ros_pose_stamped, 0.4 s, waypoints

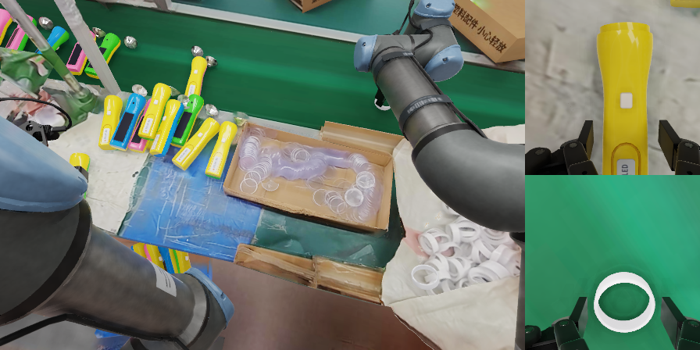R 842 -194 13, -1 0 -100, 82 -57 -1, 64. L 362 610 40, 16 5 -99, 31 -95 1, 58. Camera 147 68 768, 42 8 -90, 20 -98 1
right_pose: {position: {x: 0.8415, y: -0.1937, z: 0.0134}, orientation: {x: -0.887, y: -0.463, z: 0.006, w: 0.000}}
right_gripper: {position: 0.0641}
left_pose: {position: {x: 0.3621, y: 0.6101, z: 0.0400}, orientation: {x: -0.984, y: -0.158, z: -0.084, w: 0.011}}
left_gripper: {position: 0.0580}

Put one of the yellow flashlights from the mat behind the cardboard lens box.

right_pose: {position: {x: 0.8251, y: -0.2251, z: 0.1153}, orientation: {x: -0.886, y: -0.463, z: 0.002, w: 0.000}}
right_gripper: {position: 0.0645}
left_pose: {position: {x: 0.3716, y: 0.5927, z: 0.1303}, orientation: {x: -0.987, y: -0.134, z: -0.085, w: 0.010}}
left_gripper: {position: 0.0575}
